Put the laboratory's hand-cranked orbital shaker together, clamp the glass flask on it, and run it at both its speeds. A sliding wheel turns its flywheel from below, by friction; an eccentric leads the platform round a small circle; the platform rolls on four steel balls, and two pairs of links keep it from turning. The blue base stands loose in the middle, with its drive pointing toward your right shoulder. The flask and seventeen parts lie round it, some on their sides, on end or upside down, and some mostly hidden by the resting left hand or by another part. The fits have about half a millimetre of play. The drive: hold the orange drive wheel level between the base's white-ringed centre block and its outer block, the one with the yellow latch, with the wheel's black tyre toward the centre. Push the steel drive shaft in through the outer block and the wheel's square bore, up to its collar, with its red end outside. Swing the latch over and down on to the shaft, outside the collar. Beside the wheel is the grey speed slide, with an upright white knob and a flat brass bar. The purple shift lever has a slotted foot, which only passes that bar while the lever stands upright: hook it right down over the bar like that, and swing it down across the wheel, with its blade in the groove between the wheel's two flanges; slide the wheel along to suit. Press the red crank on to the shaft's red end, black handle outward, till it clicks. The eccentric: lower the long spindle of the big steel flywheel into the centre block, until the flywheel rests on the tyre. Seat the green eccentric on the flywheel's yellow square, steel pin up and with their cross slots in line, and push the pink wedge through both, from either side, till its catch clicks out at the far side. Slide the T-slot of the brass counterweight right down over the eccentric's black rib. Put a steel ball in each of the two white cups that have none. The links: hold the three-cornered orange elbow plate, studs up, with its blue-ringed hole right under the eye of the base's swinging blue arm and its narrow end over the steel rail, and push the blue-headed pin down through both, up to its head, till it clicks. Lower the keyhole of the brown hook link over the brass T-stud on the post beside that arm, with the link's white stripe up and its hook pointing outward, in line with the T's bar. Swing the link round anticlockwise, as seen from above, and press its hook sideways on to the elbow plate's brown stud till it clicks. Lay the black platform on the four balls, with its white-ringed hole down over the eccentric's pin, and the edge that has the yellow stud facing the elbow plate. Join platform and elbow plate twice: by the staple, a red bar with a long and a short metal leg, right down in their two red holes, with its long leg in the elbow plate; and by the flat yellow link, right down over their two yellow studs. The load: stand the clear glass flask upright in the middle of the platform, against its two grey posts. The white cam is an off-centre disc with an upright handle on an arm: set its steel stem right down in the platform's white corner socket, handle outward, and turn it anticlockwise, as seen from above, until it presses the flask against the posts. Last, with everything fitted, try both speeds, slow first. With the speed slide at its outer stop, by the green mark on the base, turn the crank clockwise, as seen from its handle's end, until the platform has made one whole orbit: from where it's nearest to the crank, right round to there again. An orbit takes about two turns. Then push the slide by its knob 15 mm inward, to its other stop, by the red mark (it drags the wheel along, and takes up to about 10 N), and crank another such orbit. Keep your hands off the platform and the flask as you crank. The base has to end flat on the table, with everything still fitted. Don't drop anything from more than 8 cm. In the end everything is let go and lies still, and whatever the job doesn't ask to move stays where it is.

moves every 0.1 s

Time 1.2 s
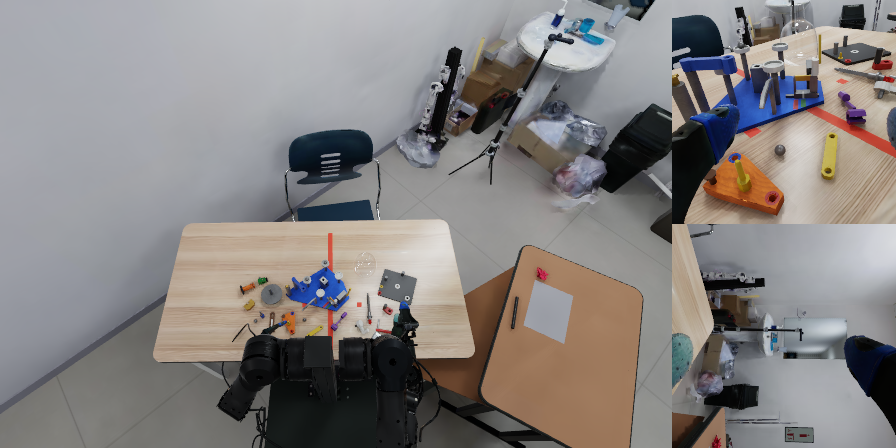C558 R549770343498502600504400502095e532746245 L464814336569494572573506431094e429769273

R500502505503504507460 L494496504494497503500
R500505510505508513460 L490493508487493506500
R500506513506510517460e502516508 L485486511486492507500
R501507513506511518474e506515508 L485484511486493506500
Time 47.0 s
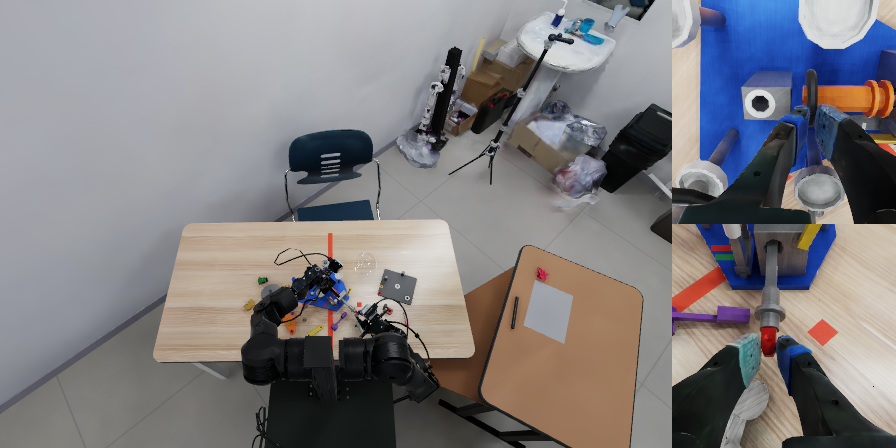C558 R517832357439550561572502570009e559770285 L491828382517597519572501430006e447764334

R495500506 L502500499
R494499507 L504500499
R500500500 L500500500500500500495
R500500500500500500492
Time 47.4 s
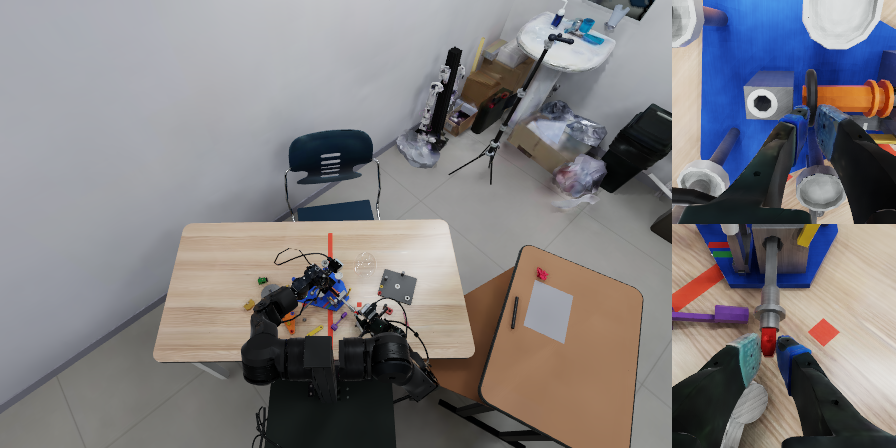C558 R517833358440552561572502570009e559771286 L491827382517597519572501430006e447763334

hold
hold
hold
R501499501 L502501498500501498495
R503498500 L504501496499502497495
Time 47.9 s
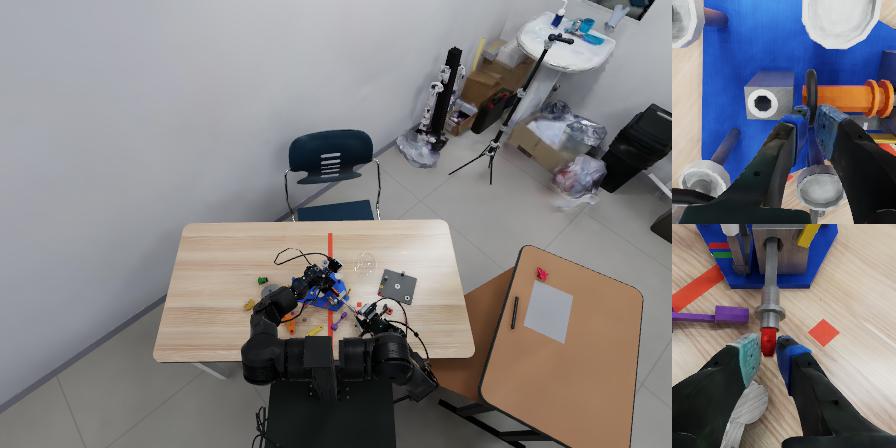C558 R517833358439552561572502570009e559771286 L491827382518597519571501430006e446763334

R503498499 L504500497500501497495
R502499498 L504501497
R501500498 L503501497
L503501498
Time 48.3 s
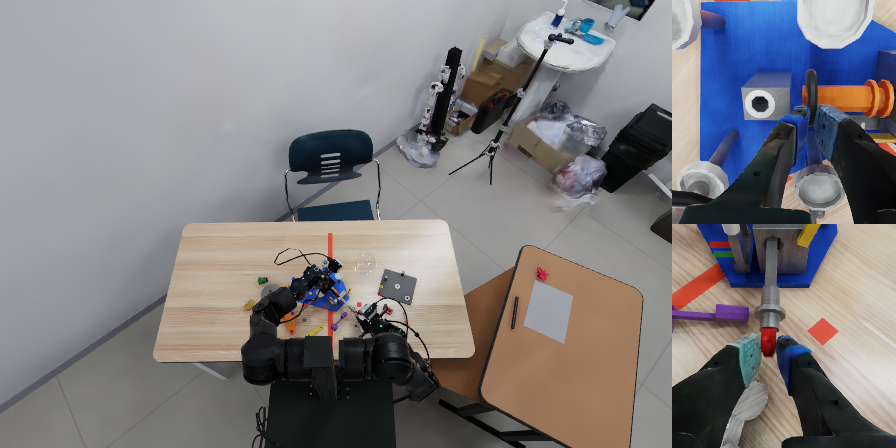C558 R517833357439552560571502570009e559770286 L491827382519596519571500429006e446764333

R498500501 L503501498
R496501503 L503501498
R494501505 L503501498
R494501505 L503501498
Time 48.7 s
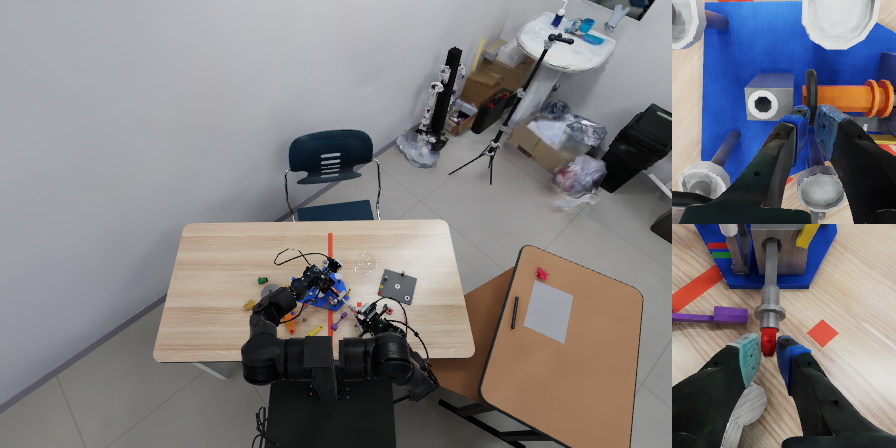C558 R517833358440552560572502570009e559771286 L491827382519596520571501430005e446764333

R494500506 L503501497
R492499508 L503501497
R491497509 L503500497
R500500500500500500492 L500500500500500500495
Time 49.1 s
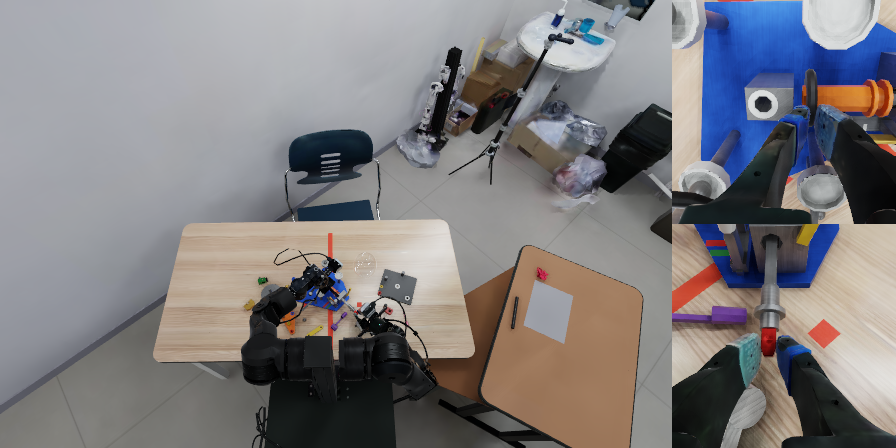C558 R517834358440553559571503570009e558771287 L491827382519596520571501430005e446764333

R500500500
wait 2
R501500500 L503500499499500499495
R503499499 L505500498497500499495
R503499499 L505500498
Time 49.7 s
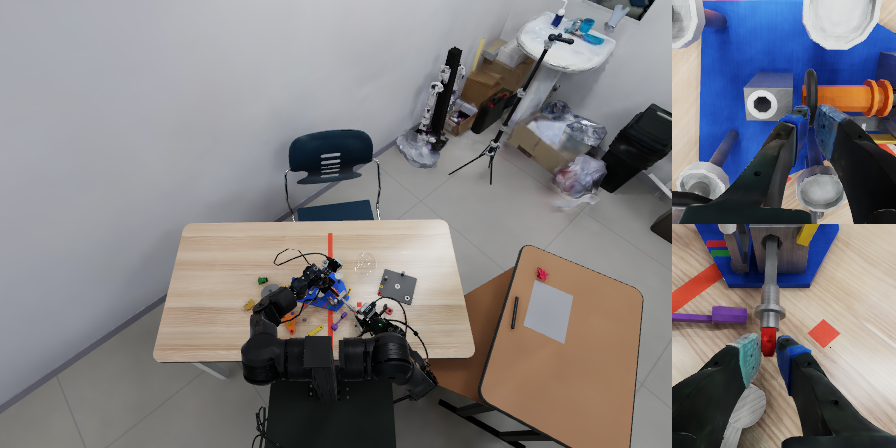C558 R517834358440553560571503570009e558771287 L491827382519596518572499430005e446764334

R503500498 L505499499
R502500499 L504499499
L504499499
R498500502 L503499500
R495501504 L503499500
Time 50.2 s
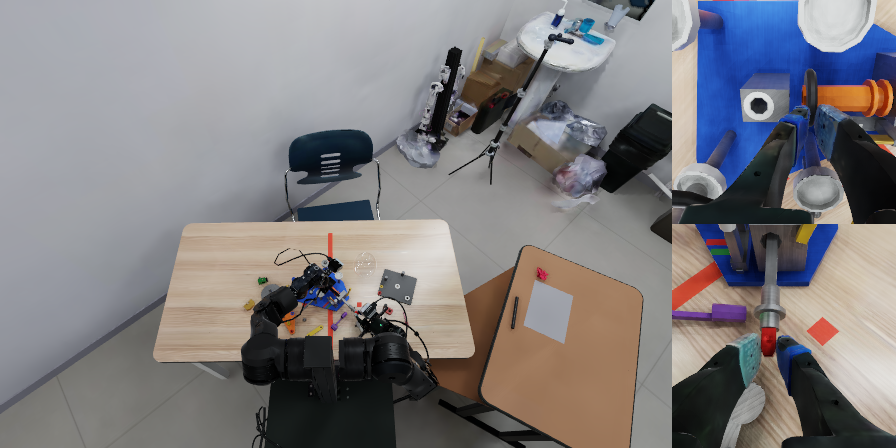C558 R517834358440553560571503570009e559771286 L491827382519597518572499430005e447763334

R492501507 L503499500
R492500508 L503499499
R491499510500501499492 L505499498
R500500500500500500492 L500500500500500500495
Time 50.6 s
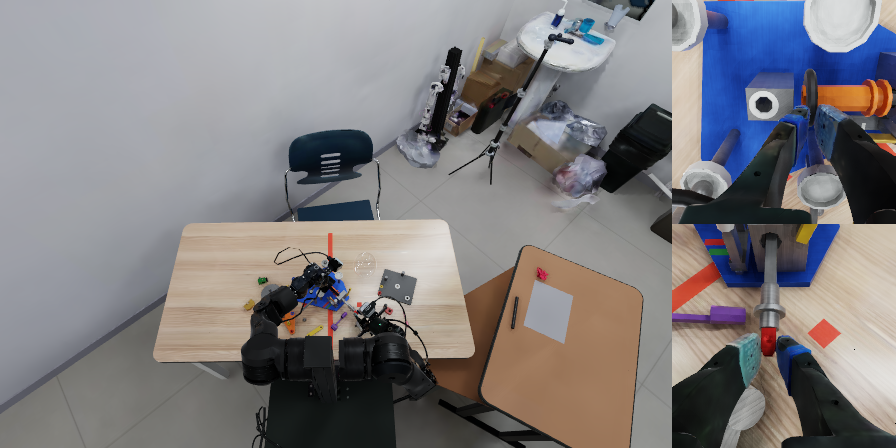C558 R517835359440554559571503570009e558771287 L491827383518597518572499430005e447763334

R500500500500500500492 L500500500
hold
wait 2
R501500499 L502502497499500498495
R503500499 L503503495499500497495
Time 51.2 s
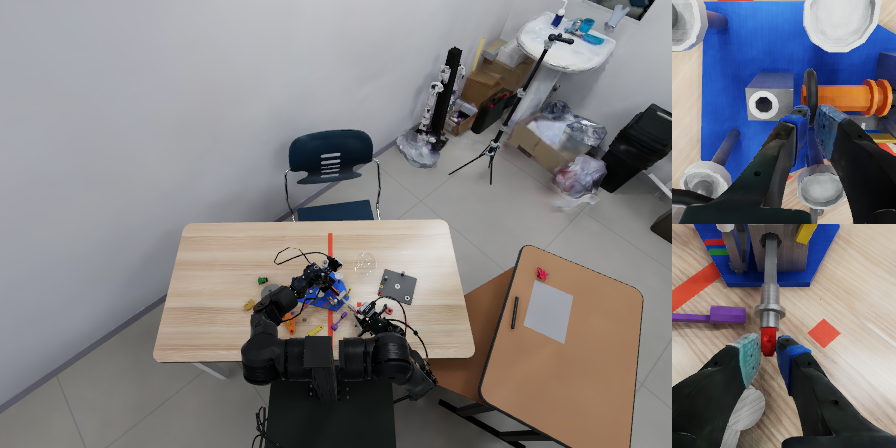C558 R517834358440554559571503570009e558771287 L491827383519597518572499430005e447763334

R503500499 L503503495499500497495
R502500498 L502503495
R502500498 L502503496
L502503497
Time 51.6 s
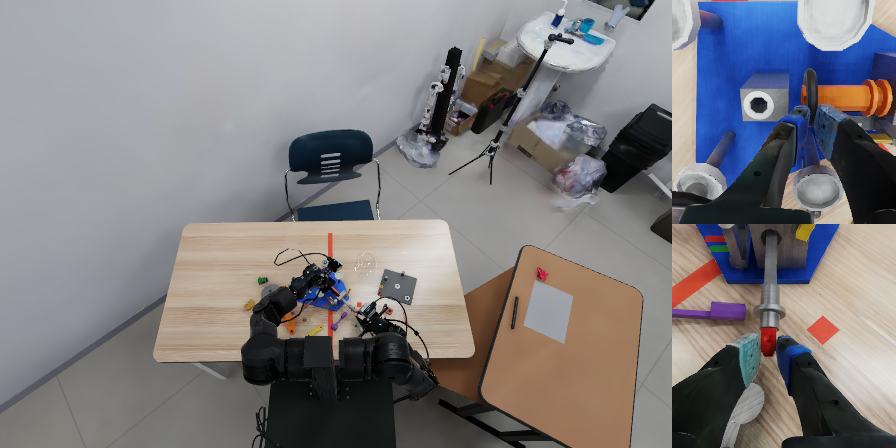C558 R517834358440554559571503570009e559771287 L491827382521596518572497430005e446764334

R497501503 L501502497
R494501505 L501502497
R492501508 L501502497
R493500508 L502502497
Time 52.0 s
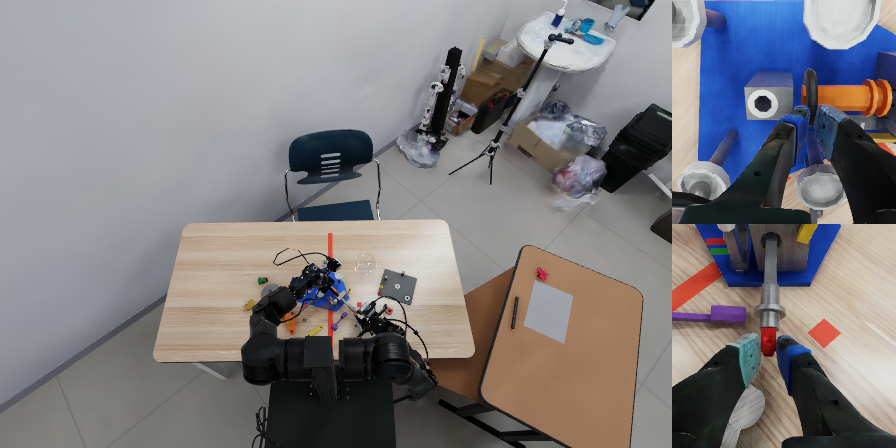C558 R517835358439554558571504570009e558771287 L491827382520596518572498430005e446764334

R491500510 L503502496
R500500500500500500492 L500500500500500500495
R500500500
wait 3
R501500500 L501501499500500498495
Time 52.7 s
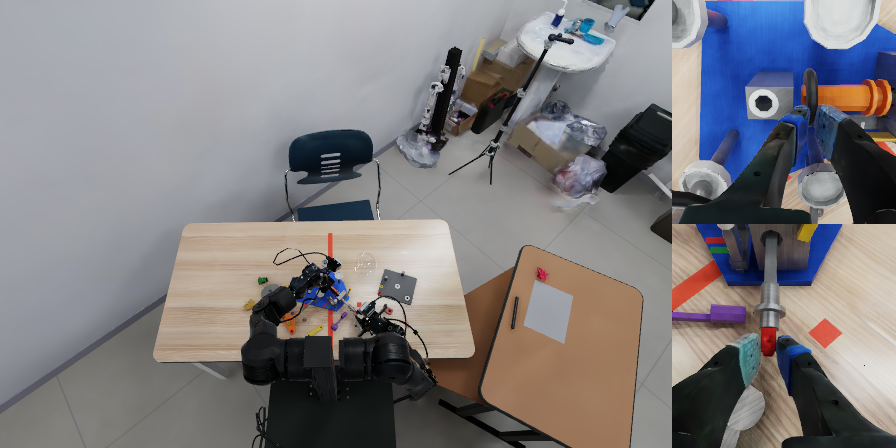C558 R517835359439554558571504571009e558771288 L491827382520596518572498430006e446764333

R503499499 L502502498501500495495
R503500499 L503503497501500493495
R503500498 L503504495501500493495
R502501498 L502504495500499496495
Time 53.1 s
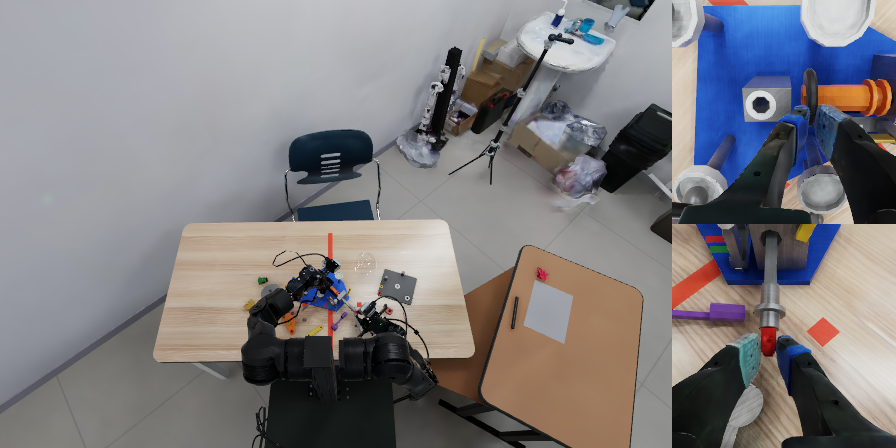C558 R517834358439554558570503571009e558771287 L491827382526594520571495430006e444764332

L502503496
R498501502 L502502497
R495502505 L502502497
R493503507 L503502497
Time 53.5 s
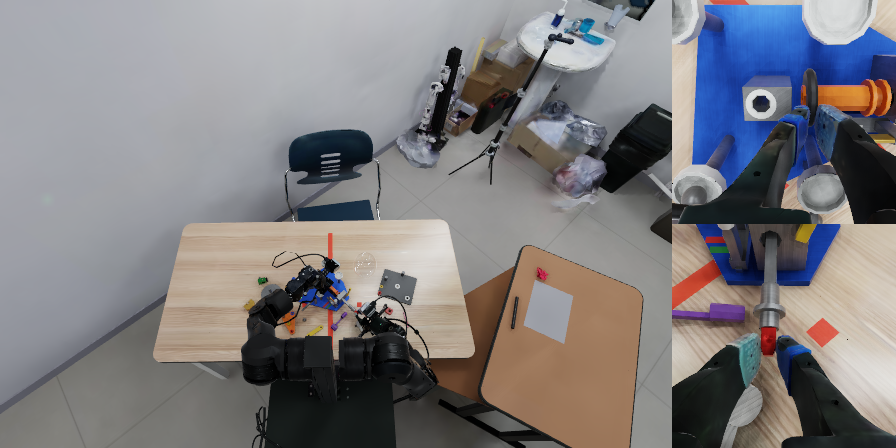C558 R517835359439554558570503571009e558771288 L491827382527594520572495430006e443765332

R492501507 L503502497
R500500500 L500500500500500500495
R500500500500500500492
hold
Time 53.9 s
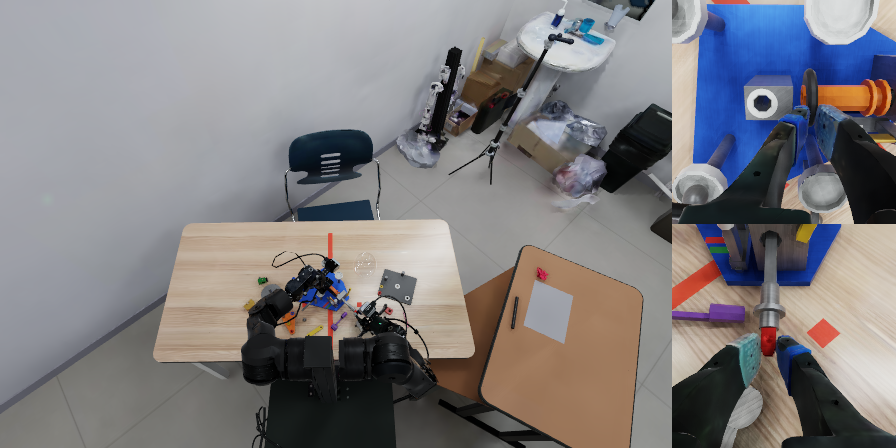C558 R517835359439554558570503571009e558771288 L491827382527594520572495431006e443765332

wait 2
R500501499 L502501498500500499494
R501501499 L504502497499500498494
R502501498 L504502497
R502501498 L503502497
R502501498 L503501497
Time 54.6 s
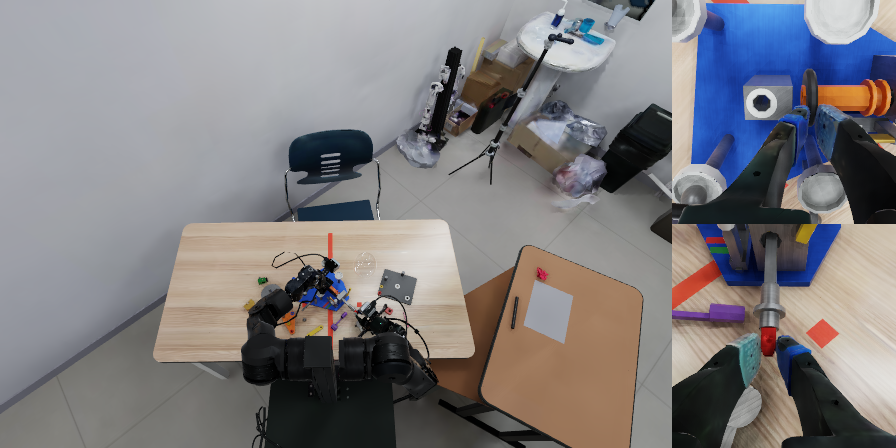C558 R517834359439554558570503571009e559771288 L491827382527594520572494431006e443765332

R502501499 L503501497
R499502502 L503501497
R495502504 L503501498
R492502506 L503501497
R491501507 L503501497
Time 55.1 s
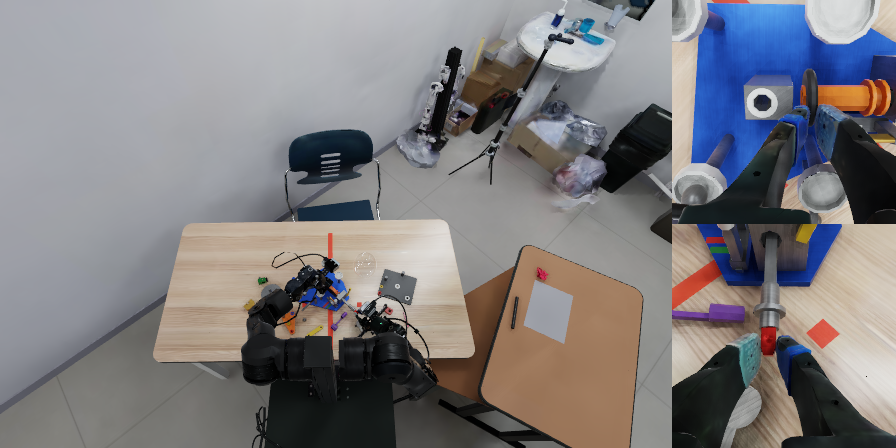C558 R517835359438554557570504572009e558771288 L491827382527594520572494431006e443765332

R490501509 L504502497
R500500500 L500500500500500500494
R500500500500500500492
hold
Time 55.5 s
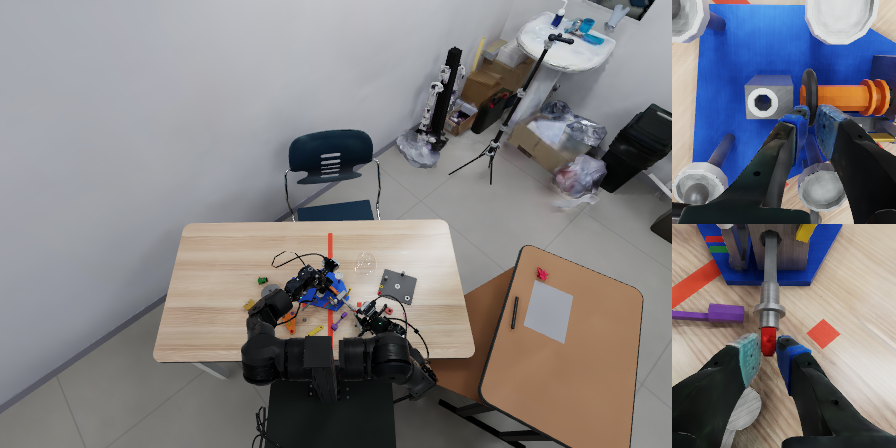C558 R517835359438554557570504572009e558771288 L490827382527594520572494431006e443764332

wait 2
R500501500 L503502498499500498494
R500500499 L505503496498501497494
R501500499 L505503497499501497494
R501500499500501501492 L505503497
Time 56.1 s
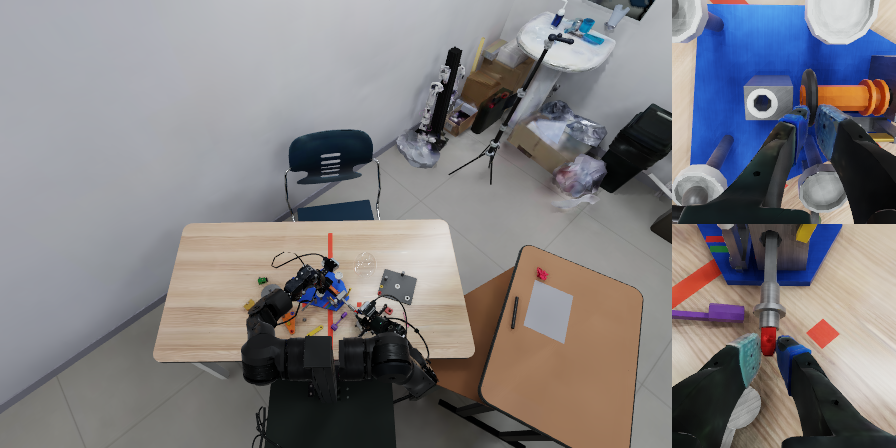C558 R517835359438554557570504572009e558771288 L491827382529594519572492431006e443764332

L505502497
L505502497
R498501501 L504502497
R495502504 L504502497
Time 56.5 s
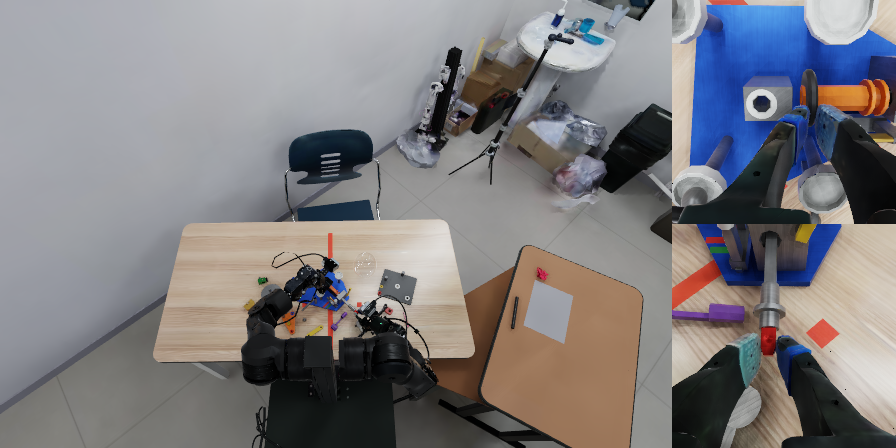C558 R517835359438554557570504572009e558771288 L491827382529594519572492431006e443765332

R492502507499500499492 L504502497
R491500507 L504502497
R500500500500500500492 L500500500500500500494
R500500500
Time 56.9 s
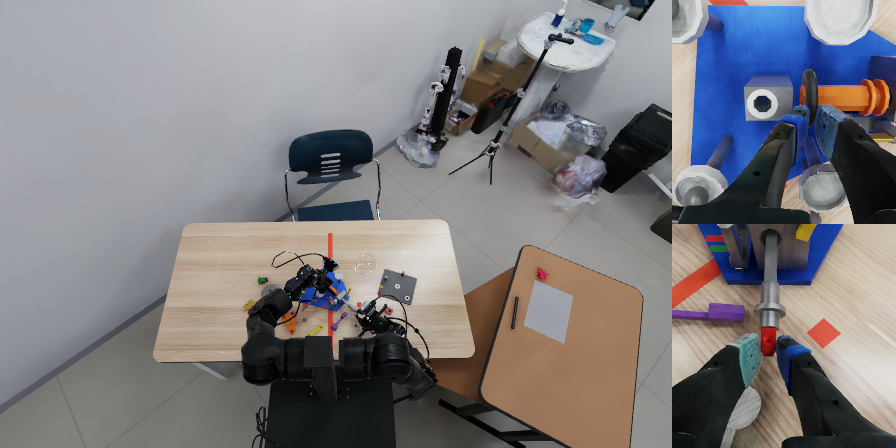C558 R517835359438554557569504572009e558771288 L491827382529594519572492431006e443764332

hold
hold
hold
R500500499499500498492 L502500499
R501499498498501497492 L503501498
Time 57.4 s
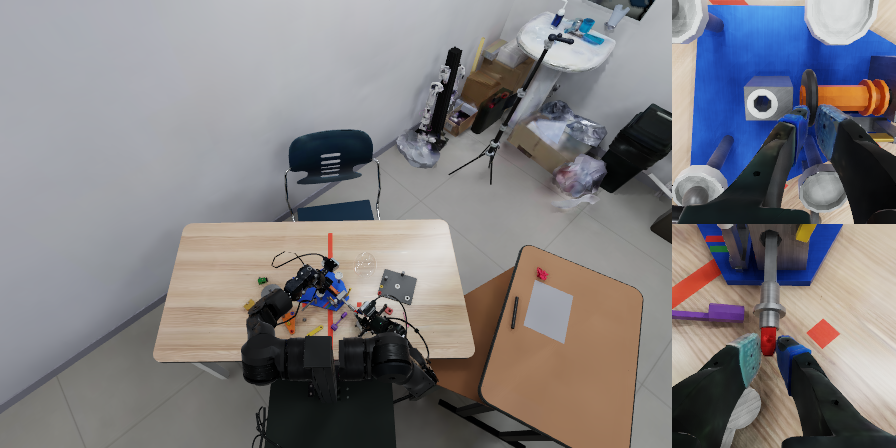C558 R517835359439555557570504572009e558771288 L491827382529594519572492431006e443764332

R502497497497501497492 L504501498499500499494
R502497497498501497492 L505501498
R501497497498501497492 L504500499500501499494
R501497497498501497492 L502500500
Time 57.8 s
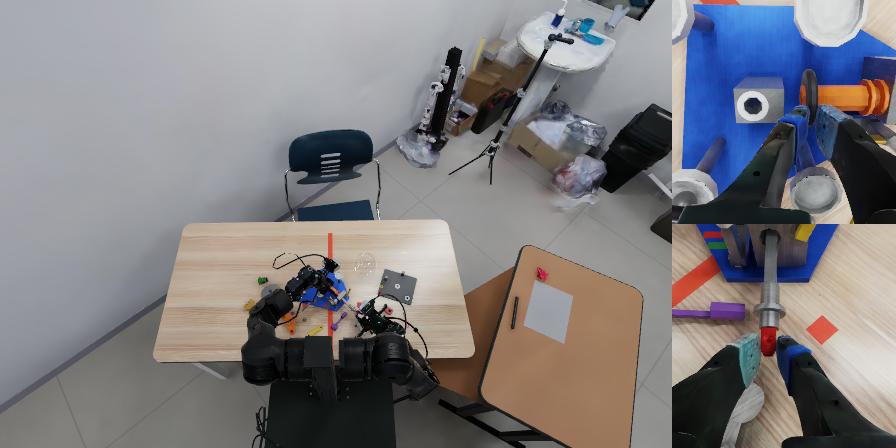C558 R517834358442559556571503570009e559771286 L492827381530594518572490431006e444765332

R502497496497501497492
R501498495497500497492
R501499496
R501500497
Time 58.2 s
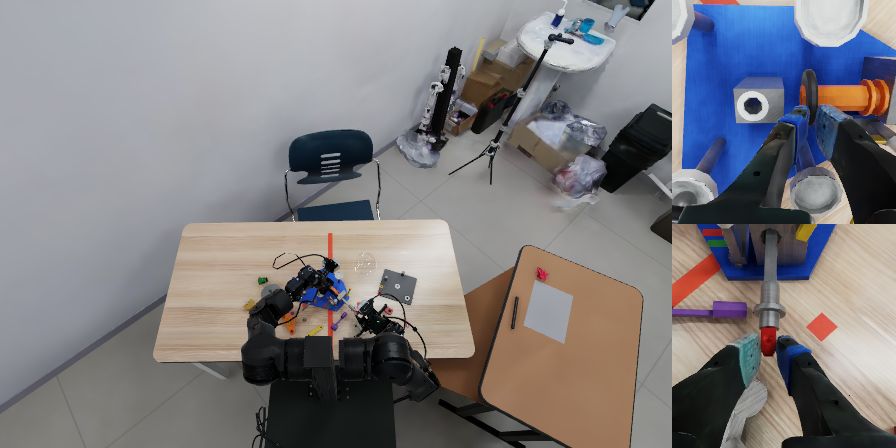C558 R517833358445562556572502569009e559770285 L492827381530594518572490431006e444765332

R501501497
R500501497
R500501498
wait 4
R498501499
R496501500499499501492
R497500501
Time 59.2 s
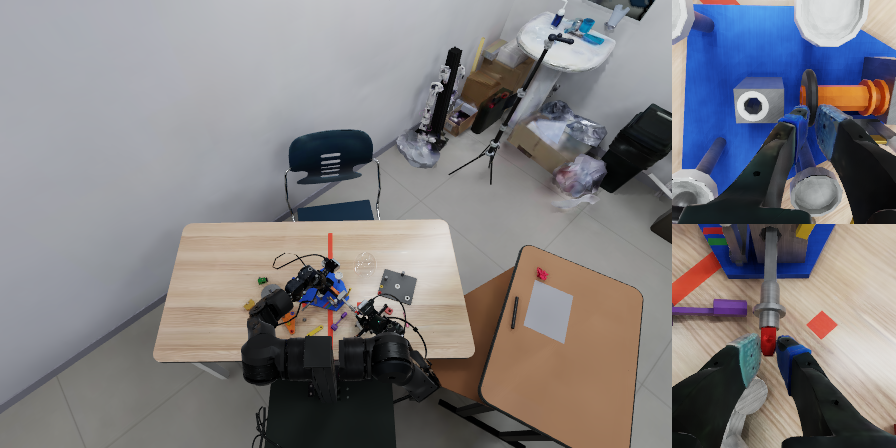C558 R518833357444562555572503569009e560770285 L492827381530594518572490431006e444765332

R497500501
R497501501
R496500501
R495500502
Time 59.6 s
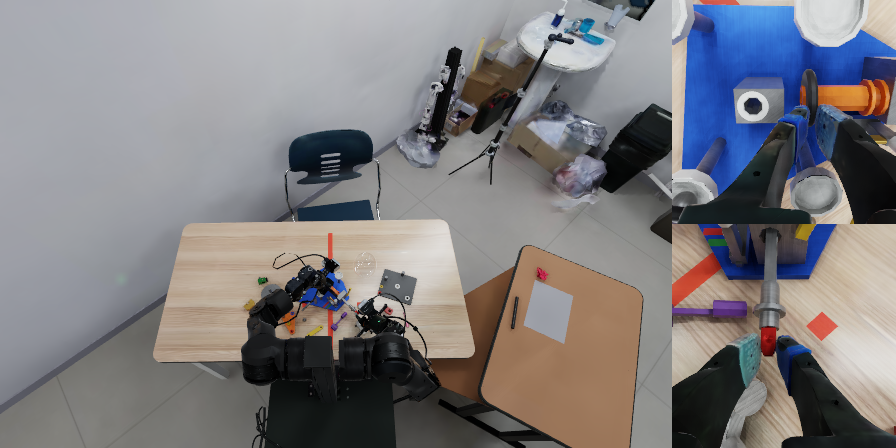C558 R518833358444562555572503570009e560770286 L492827382530594518572491431006e444765332

R495500503
R495500503
R495500503
R495500503
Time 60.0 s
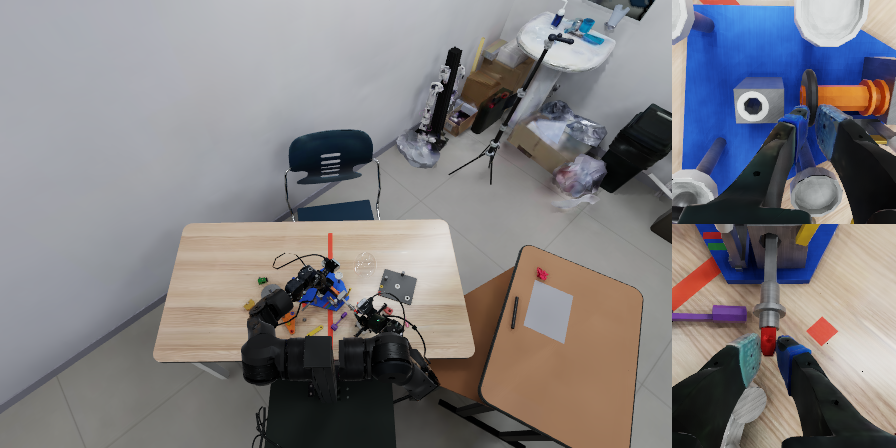C558 R517833359444562554571503570009e559771286 L492827382530594518572491431006e444765332

R495499503
R494500504
R492500506
R492500506
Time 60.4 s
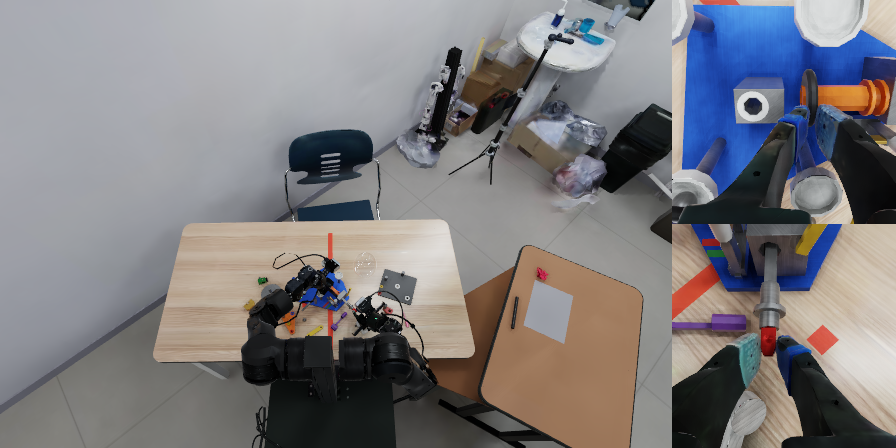C558 R515833360444563554571503570009e558771287 L492827382530594518572491431006e444765332

R492500506e499501507
R492501505e499501507
R494501504
R494501504
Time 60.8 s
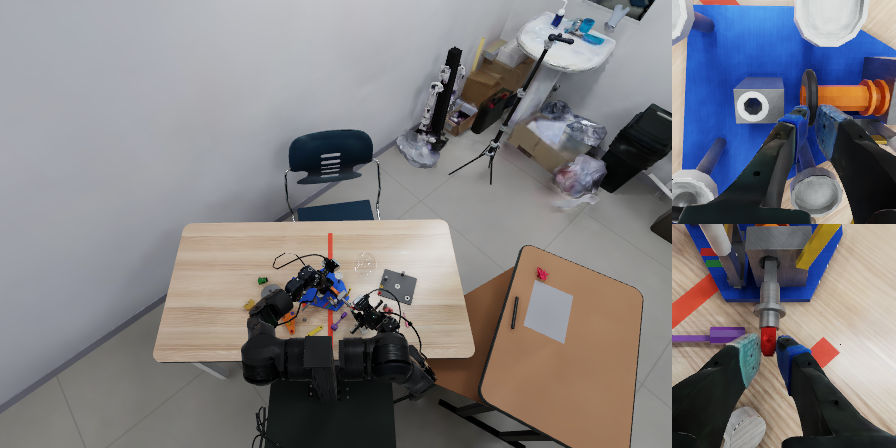C558 R513833362444562555571503570009e558772289 L492827382530594518572491431006e444765332

R492500505
R492500505
R494500503
R496500501
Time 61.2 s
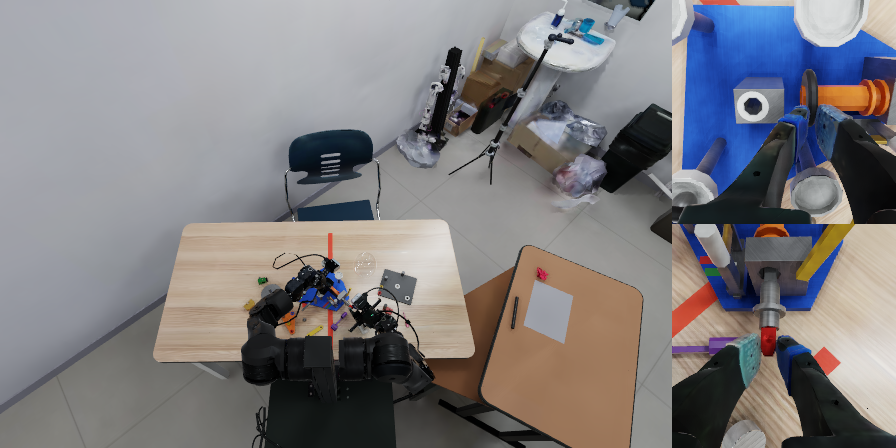C558 R512833363444562555572503570009e557773290 L492827382530594518572491431006e444765332

R497500501
R497500501
R497500501
R497500501
R498500500
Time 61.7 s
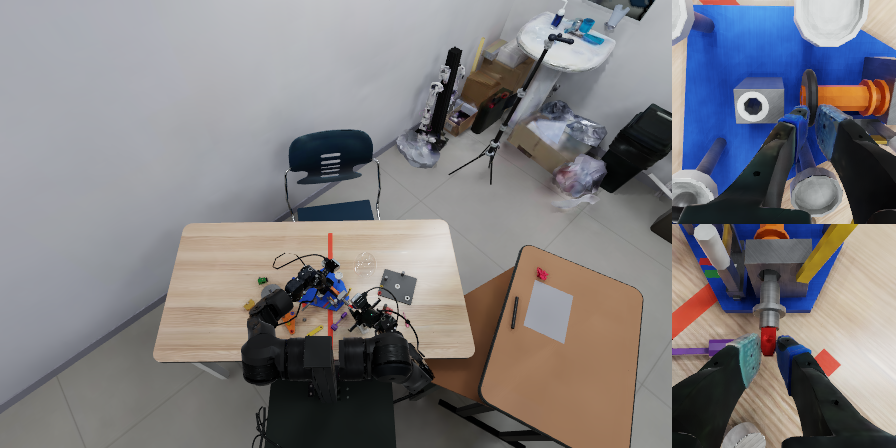C558 R512833363444562555572503570009e556773291 L492827382530594518572491431006e443765332

R498500499
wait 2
R497500501 L498500500
R496501501499500499492 L496500501502500501494
R497500502 L497500502
L498499502
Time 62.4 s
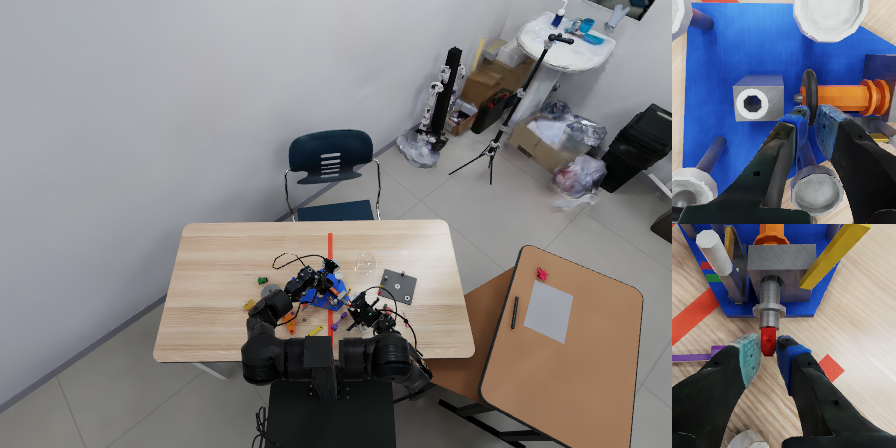C558 R511833364444563554572504570009e556773291 L491828381530594518571491430006e443765331

R500500500 L498499503
L498499503
R499500502 L498499502
R497500504 L498499503
R495501505 L498499502
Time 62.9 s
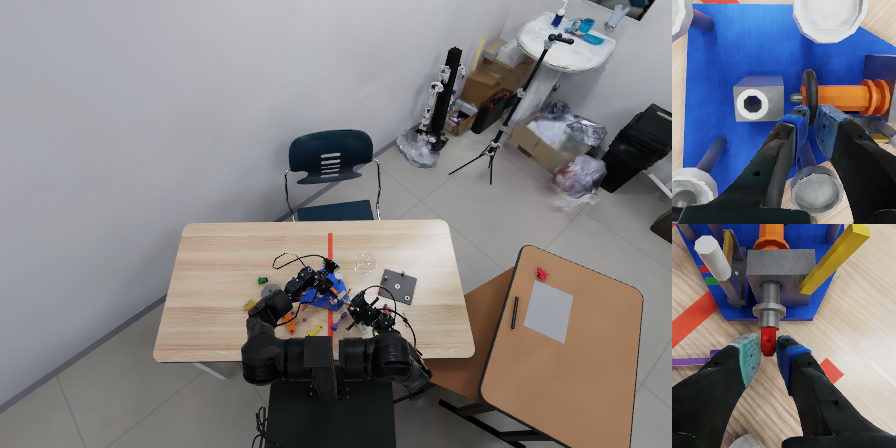C558 R510833365444563554572503570009e555773292 L492828381530594519571492430006e443765331

R494500505 L498500502
R494500505 L497500502
R494501505 L497500502
R496501503 L497500501
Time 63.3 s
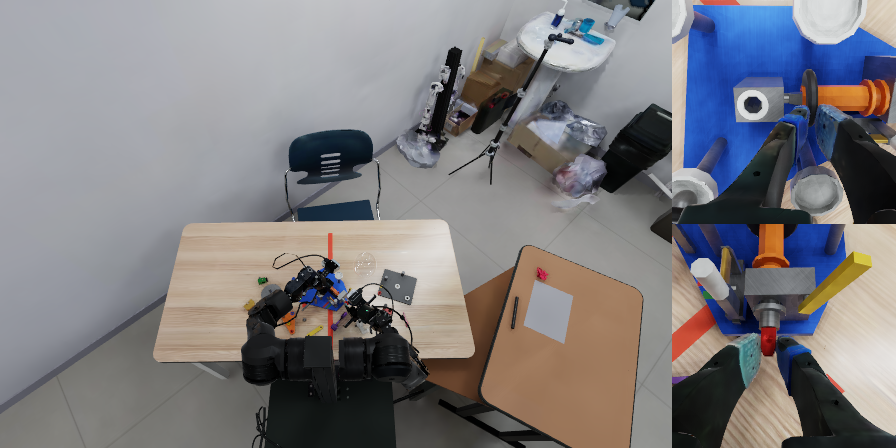C558 R508833367444563554572503569009e554774294 L492827381530594519571492430006e443765331

R496501502 L497500501
R496500503 L498500501
R496501502 L498501501
R500500500 L500500500
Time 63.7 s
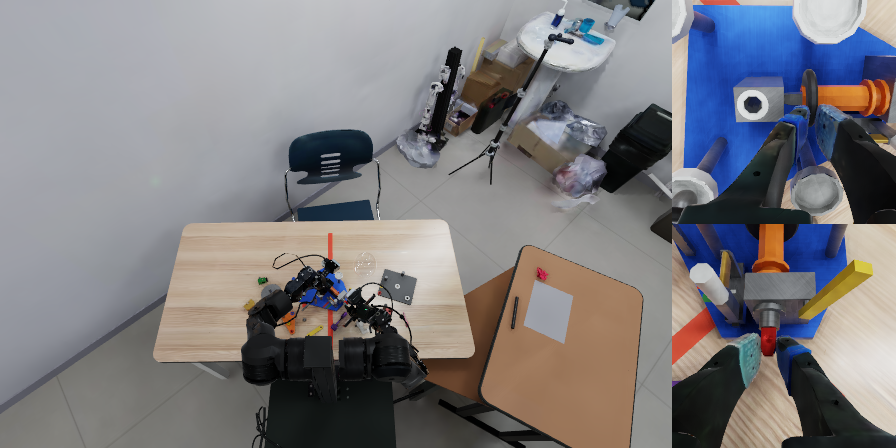C558 R507833367444563554572503570009e553774294 L492827381530594519571492430006e443765331

hold
R500499500
hold
R501500499500500500518 L500500500500501500514
R501500499500500500518
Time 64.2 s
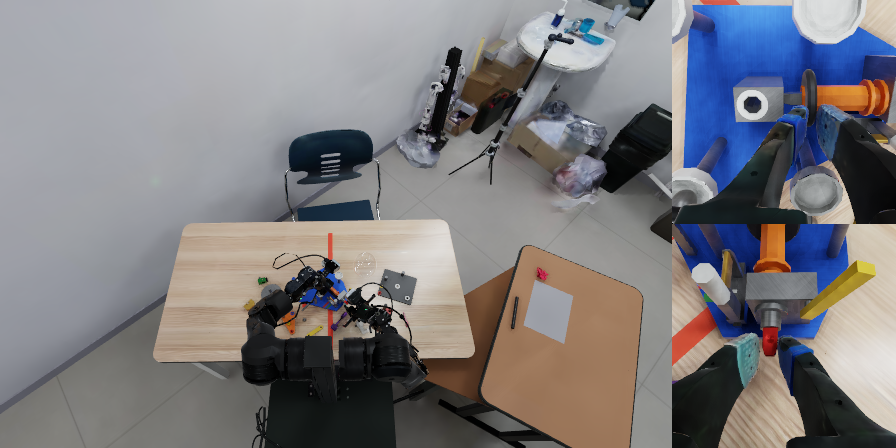C558 R507833367444563554571504570017e553774294 L492827381530594519571492430012e443765331

R502499500500500500514
R503500501 L499501501500499500492
R503500501 L499501501500499500491
R504501501 L499500500500500500494
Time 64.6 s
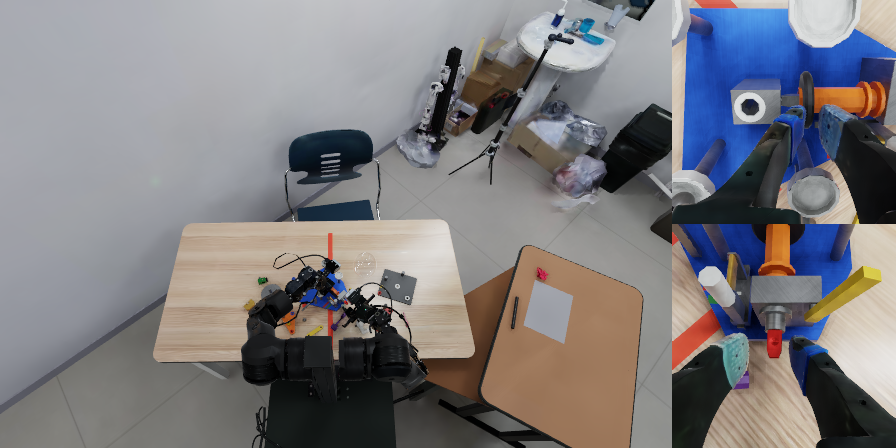C558 R506832367443563553571504571025e553774294 L492827381530593519571492430010e443765331

R504500501
R503500501
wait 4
R509492493 L496487497
R517483487499501499500 L491473495499499500500
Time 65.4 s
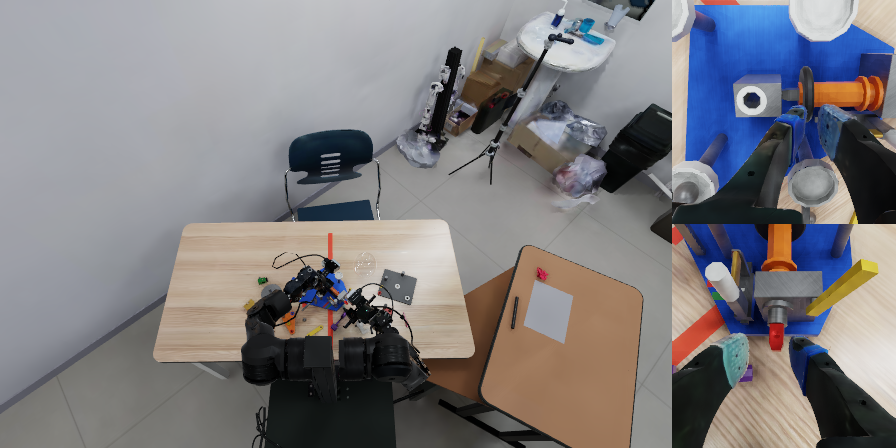C558 R509831365444564553571504570025e555773293 L491825380530594518571491430009e440764331

R523468496500501498500 L481463491503496498500
R521457508502500499500 L470459491509493497500
R518465523504500499475 L461469489509492497500
R515481529504500499475 L460481487507492498500
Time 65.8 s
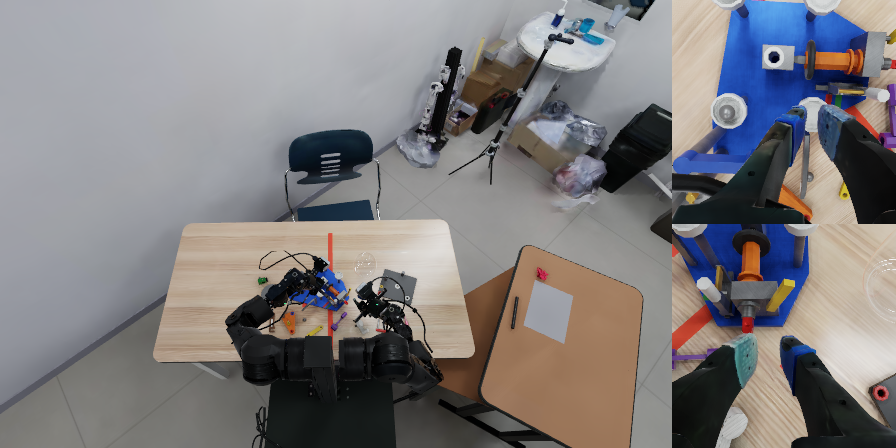C558 R517818369446564554572502569007e561770291 L483809377533589530575494434009e426762324

R514490531503501499487 L463485488507492498500
R504505528 L463486489507493498500
R494518525 L462487488506493498500
R487525522500500499500 L461488489506492499500
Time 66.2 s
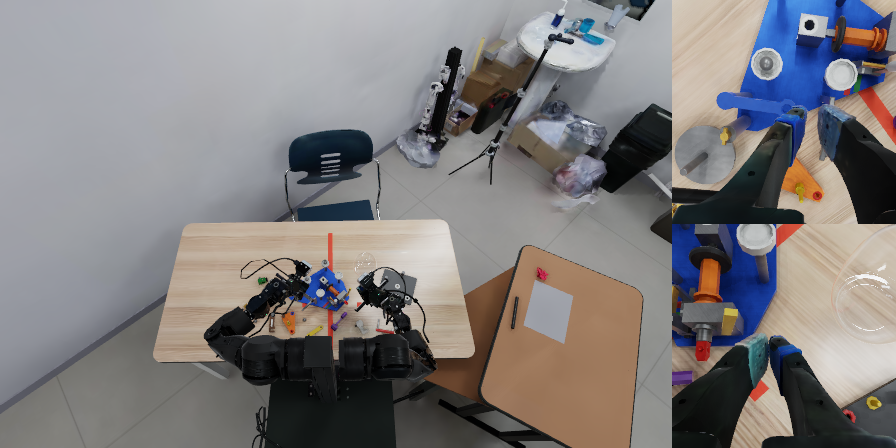C558 R518822379447564556573500568000e559771299 L470803373534584542581496441009e414758313

R487511509 L461488488506492499500
R488497498e501499500 L461489488507492499500
R487490492e505498494 L459490487506492499500
R490494490 L459491486506492499500
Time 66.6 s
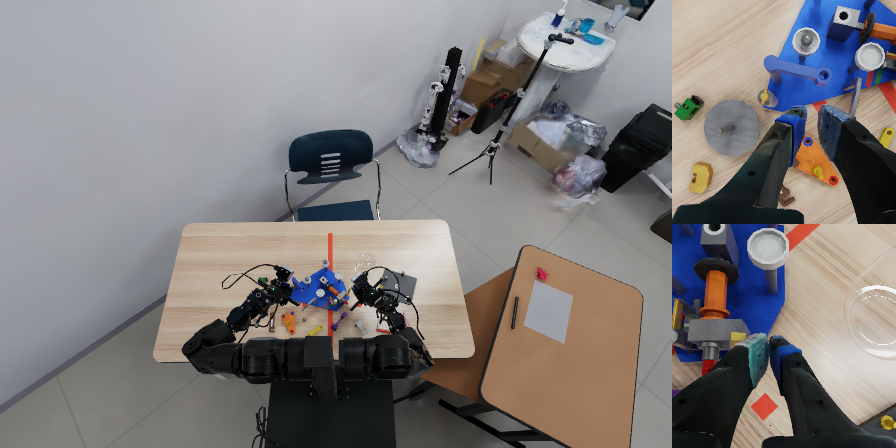C558 R514822379448564556573499568000e557772300 L457797370534577554586498449009e405748302

R490495491 L459492487507491499500
R491496493 L460493486506491499500
R492497494 L461493485507491499500
R494497495 L464493487508491499500
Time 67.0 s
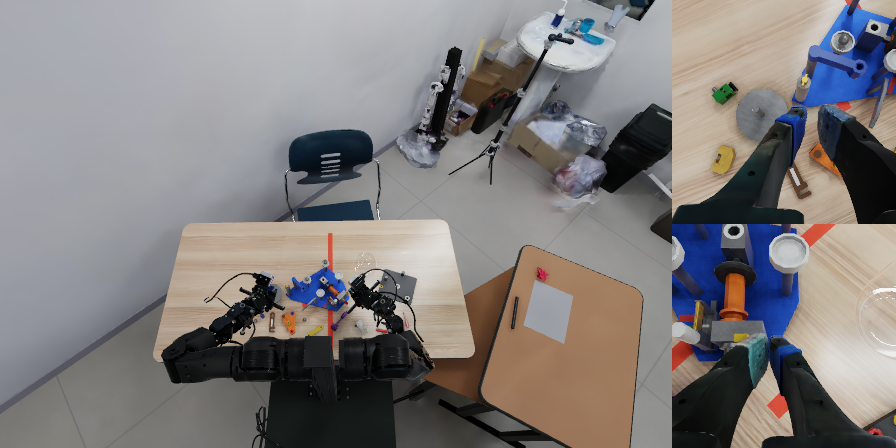C558 R511820376448564556573499569000e557772298 L444791367531566568591499459009e400732294

R495498495 L470496487505492500500
R493499494 L482501490501496501500
R491500493 L492503494
R490501492 L497502498
